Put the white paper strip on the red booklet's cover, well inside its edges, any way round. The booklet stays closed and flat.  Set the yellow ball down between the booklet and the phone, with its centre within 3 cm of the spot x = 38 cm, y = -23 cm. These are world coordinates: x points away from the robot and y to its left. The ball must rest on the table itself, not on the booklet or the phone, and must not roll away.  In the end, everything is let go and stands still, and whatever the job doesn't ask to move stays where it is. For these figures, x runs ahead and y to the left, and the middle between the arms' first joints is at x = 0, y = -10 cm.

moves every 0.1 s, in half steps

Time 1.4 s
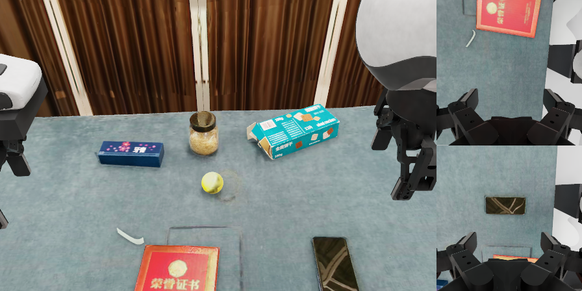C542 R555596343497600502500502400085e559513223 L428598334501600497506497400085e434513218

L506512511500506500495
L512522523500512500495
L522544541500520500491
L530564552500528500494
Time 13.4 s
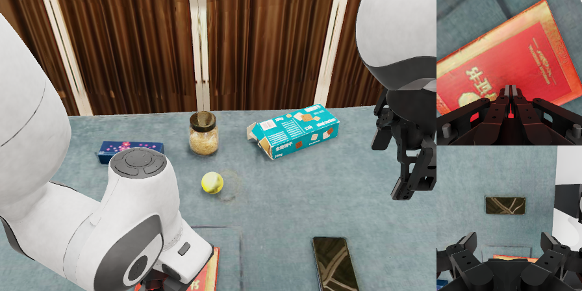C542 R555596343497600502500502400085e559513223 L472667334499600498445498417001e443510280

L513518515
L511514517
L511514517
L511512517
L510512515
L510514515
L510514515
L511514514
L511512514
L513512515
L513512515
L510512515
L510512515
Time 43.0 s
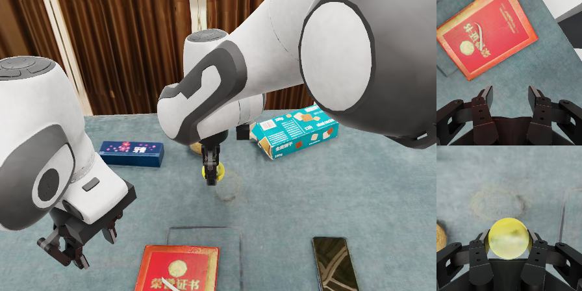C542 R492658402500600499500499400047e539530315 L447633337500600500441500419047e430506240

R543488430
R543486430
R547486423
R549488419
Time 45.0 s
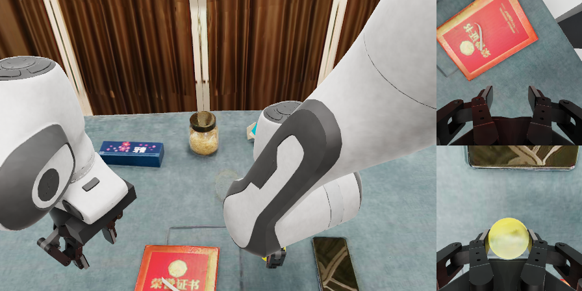C542 R521663353500600499500499400047e548511289 L447633337500600500441500419047e430506240

R507534499
R503534508
R502534516
R502532516
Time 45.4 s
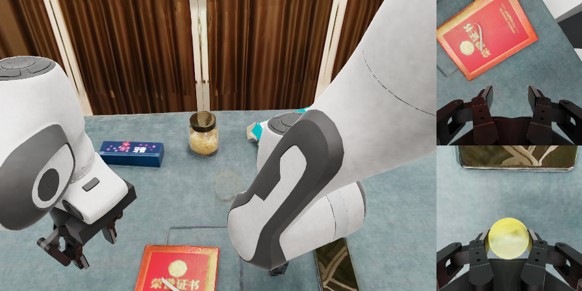C542 R521665352499600499500499400047e548512290 L447633337500600500441500419047e430506240

R500530517
R499526516
R497522517
R497520517501502499538
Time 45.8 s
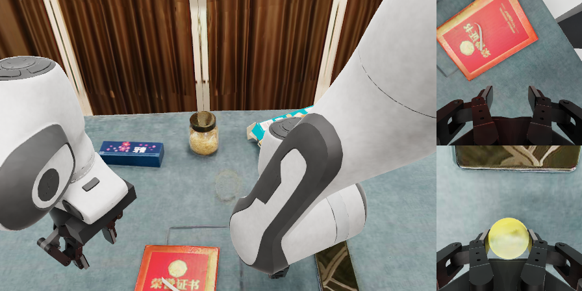C542 R522667352499600499500499400047e548512292 L447633337500600500441500419047e430506240

R496518518501502499538
R496516518501502499538
R496516518501502499530
R495508520501502499520
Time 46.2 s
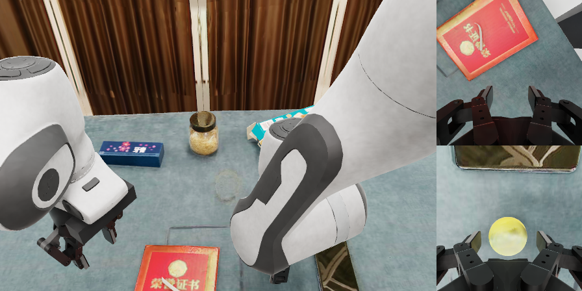C542 R522667351499600499501499400078e548513292 L447633337500600500441500419047e430506240

R495500520501502499511
R495476520
R495452520
R496418518
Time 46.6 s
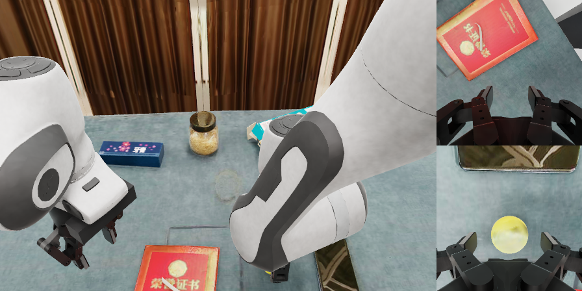C542 R522665352499600499500499400085e549511289 L447633337500600500441500419047e430506240

R496394516
R496390513
R499396510
R499422507
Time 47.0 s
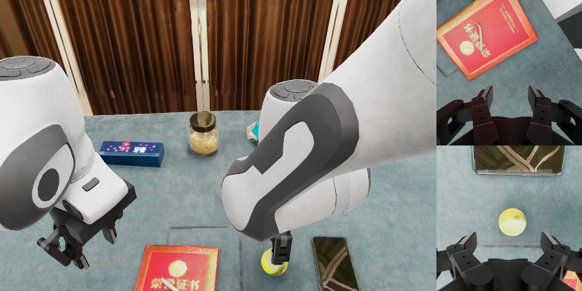C542 R522651353500600500500500400085e550507277 L447633337500600500441500419047e430506240

R499446504
R499470504
R497486503
R497496503
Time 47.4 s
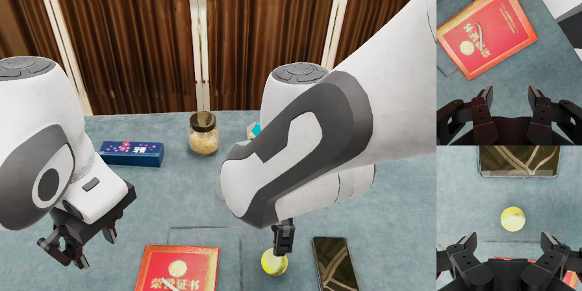C542 R522646354500600501500501400085e551506271 L447633337500600500441500419047e430506240

R497498503
R497498503
R497498503
R497498503
R496498504
R496498504
R497498506
R497498506
R497496506
R497496506
R497496506
R496496507
R496496507
R496496507
R496496507
R496496507
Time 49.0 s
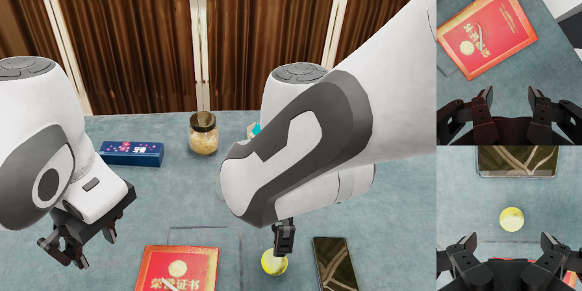C542 R522646353500600500500500400085e551506271 L447633337500600500441500419047e430506240

R497498506
R497500503
R499502501
hold
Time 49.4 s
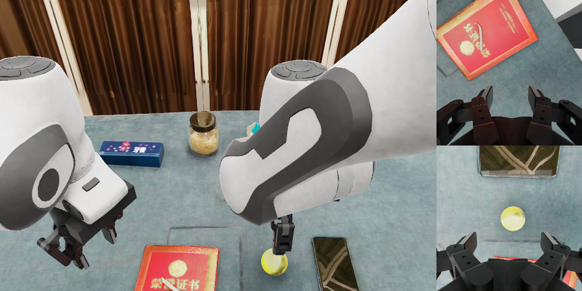C542 R522645354500600500500500400085e551506271 L447633337500600500441500419047e430506240

done
